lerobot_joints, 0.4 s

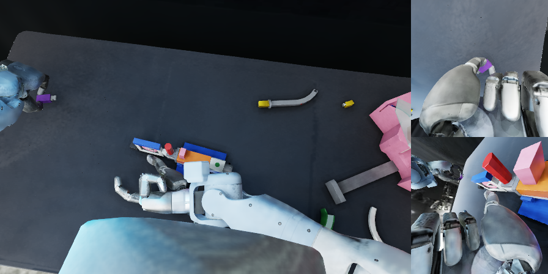R joints 45 -20 11 79 104 -26 -21, 373 154 54, 74 67 -8, 64 -74 -21, 73, tips -63 -51 200, -62 -135 201, -27 -76 98, -7 -80 92, 11 -87 83. L joints 111 -32 -79 66 -58 -10 -7, 541 417 37, -4 25 -97, 98 19 1, 15, tips -44 85 193, -45 109 194, -22 76 100, -3 78 94, 16 85 83. Camera 201 -15 773, 33 2 -94, 5 -100 0
{"right_j1.pos": 45.2, "right_j2.pos": -20.4, "right_j3.pos": 10.6, "right_j4.pos": 79.4, "right_j5.pos": 104.1, "right_j6.pos": -26.5, "right_j7.pos": -21.4, "right_grip.pos": 76, "right_thumb_x.pos": -63.1, "right_thumb_y.pos": -51.0, "right_thumb_z.pos": 200.4, "right_index_x.pos": -62.2, "right_index_y.pos": -135.4, "right_index_z.pos": 201.3, "right_middle_x.pos": -27.3, "right_middle_y.pos": -75.6, "right_middle_z.pos": 98.1, "right_ring_x.pos": -7.1, "right_ring_y.pos": -79.8, "right_ring_z.pos": 92.3, "right_little_x.pos": 10.6, "right_little_y.pos": -87.4, "right_little_z.pos": 83.4, "left_j1.pos": 111.1, "left_j2.pos": -31.6, "left_j3.pos": -79.3, "left_j4.pos": 65.9, "left_j5.pos": -58.3, "left_j6.pos": -10.0, "left_j7.pos": -7.1, "left_grip.pos": 15, "left_thumb_x.pos": -43.9, "left_thumb_y.pos": 84.8, "left_thumb_z.pos": 193.4, "left_index_x.pos": -44.7, "left_index_y.pos": 108.8, "left_index_z.pos": 194.3, "left_middle_x.pos": -22.1, "left_middle_y.pos": 75.8, "left_middle_z.pos": 99.6, "left_ring_x.pos": -2.7, "left_ring_y.pos": 77.8, "left_ring_z.pos": 94.5, "left_little_x.pos": 15.8, "left_little_y.pos": 84.7, "left_little_z.pos": 83.4}

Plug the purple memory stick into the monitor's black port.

{"right_j1.pos": 45.2, "right_j2.pos": -20.4, "right_j3.pos": 10.6, "right_j4.pos": 79.4, "right_j5.pos": 104.1, "right_j6.pos": -26.5, "right_j7.pos": -21.4, "right_grip.pos": 79, "right_thumb_x.pos": -63.0, "right_thumb_y.pos": -51.2, "right_thumb_z.pos": 200.5, "right_index_x.pos": -62.0, "right_index_y.pos": -135.0, "right_index_z.pos": 201.4, "right_middle_x.pos": -27.3, "right_middle_y.pos": -75.6, "right_middle_z.pos": 98.1, "right_ring_x.pos": -7.1, "right_ring_y.pos": -79.8, "right_ring_z.pos": 92.3, "right_little_x.pos": 10.6, "right_little_y.pos": -87.4, "right_little_z.pos": 83.4, "left_j1.pos": 112.1, "left_j2.pos": -31.9, "left_j3.pos": -79.6, "left_j4.pos": 66.8, "left_j5.pos": -58.5, "left_j6.pos": -9.7, "left_j7.pos": -7.2, "left_grip.pos": 0, "left_thumb_x.pos": -43.9, "left_thumb_y.pos": 84.8, "left_thumb_z.pos": 193.4, "left_index_x.pos": -44.7, "left_index_y.pos": 108.8, "left_index_z.pos": 194.3, "left_middle_x.pos": -22.1, "left_middle_y.pos": 75.8, "left_middle_z.pos": 99.6, "left_ring_x.pos": -2.7, "left_ring_y.pos": 77.8, "left_ring_z.pos": 94.4, "left_little_x.pos": 15.7, "left_little_y.pos": 84.7, "left_little_z.pos": 83.4}
